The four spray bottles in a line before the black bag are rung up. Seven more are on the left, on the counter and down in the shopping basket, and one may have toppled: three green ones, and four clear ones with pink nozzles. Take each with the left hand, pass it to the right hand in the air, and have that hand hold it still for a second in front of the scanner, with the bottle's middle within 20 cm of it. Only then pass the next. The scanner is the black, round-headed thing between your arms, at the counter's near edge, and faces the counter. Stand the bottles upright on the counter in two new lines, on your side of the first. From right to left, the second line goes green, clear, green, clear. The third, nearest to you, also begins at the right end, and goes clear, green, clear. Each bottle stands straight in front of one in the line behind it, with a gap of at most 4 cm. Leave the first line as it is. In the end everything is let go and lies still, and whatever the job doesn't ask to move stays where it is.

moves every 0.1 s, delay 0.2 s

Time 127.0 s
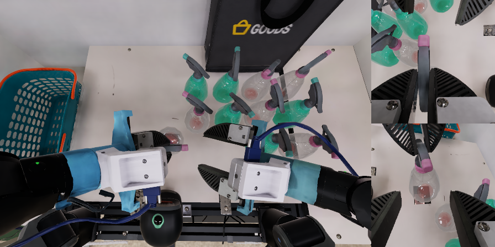C574 R506588263423556531516469594059 L488587264556578527507529404012

hold
hold
hold
hold
hold
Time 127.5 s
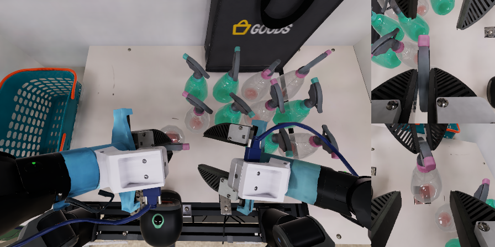C574 R506588263423556531515469594059 L488586265556578528507529405012

hold
R488504502500495499500
R476508505500490498500
R469510507501486497500
R468508511503487497500
R479504510503492498500
R482503510503495499500
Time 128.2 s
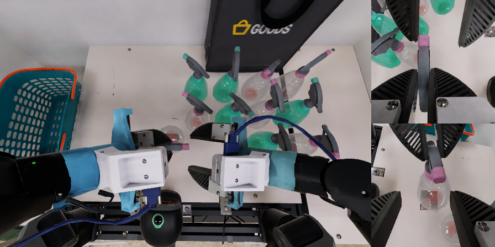C574 R499592263421559519503474596059 L488586265556578528507529405012

R482502508503495499500
R483502508503496499500
R485501508503498500500
R488501508504500500500
R489500507504500500500
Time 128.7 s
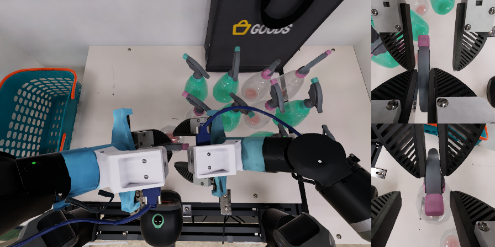C574 R491595264422561511494475597059 L488586265556578528507529405012

R490500507503500500500
R493498507
R494499507
R493499506503501501500
R492499506503501501500
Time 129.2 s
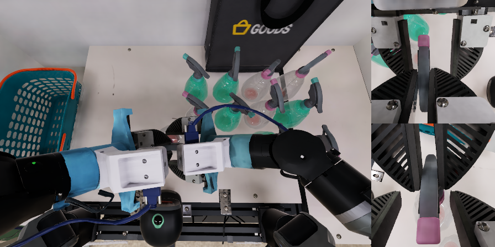C574 R487597265422561510493474596059 L488586265556578528507529405012

R495498506503501501500
R497498505
R499497505503500500460
R499498504503500500460
R500497504503500500460
